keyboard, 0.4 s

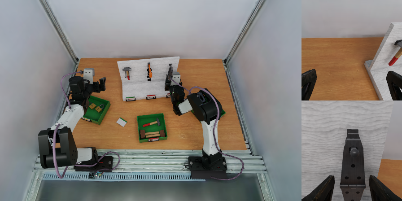R 133 822 660, -11 0 99, 99 1 11, 46. L -299 738 573, 17 35 92, 98 -9 -15, 92. Camera 951, 1 86 50, 100 -1 0

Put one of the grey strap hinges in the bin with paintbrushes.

R> a1 r2 w1 x43
